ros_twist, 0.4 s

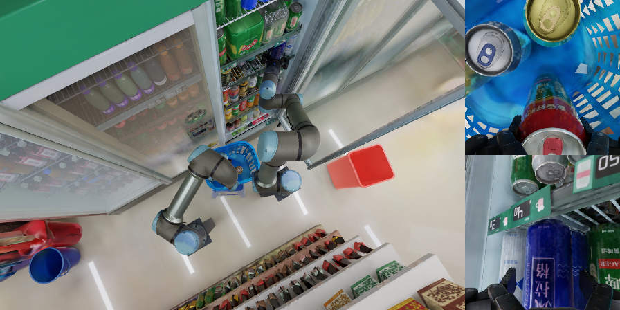R 618 -584 1283, 67 -66 -34, 71 71 0, 76. L 373 -86 648, 15 -8 -99, 68 73 5, 66. Camera 49 18 2397, 18 -10 -98, -50 -87 0

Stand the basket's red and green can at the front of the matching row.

right_twist: {linear: {x: -0.050, y: 0.023, z: 0.010}, angular: {x: 0.00, y: 0.00, z: 0.00}}
right_gripper: {position: 0.076}
left_twist: {linear: {x: 0.001, y: -0.005, z: 0.057}, angular: {x: 0.00, y: 0.00, z: 0.00}}
left_gripper: {position: 0.025}
